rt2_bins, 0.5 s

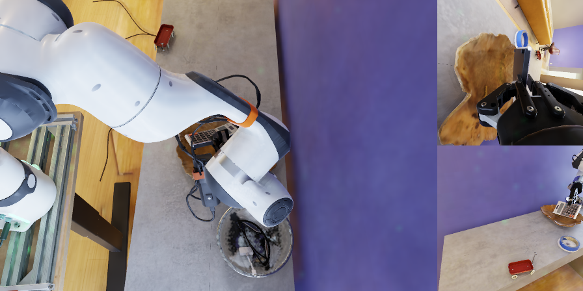R 509 102 132, -31 76 -57, -10 57 82, 18. Camera 492 -321 937, 3 45 -89, 100 -7 0

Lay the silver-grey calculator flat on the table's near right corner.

0 123 118 128 128 127 126 255
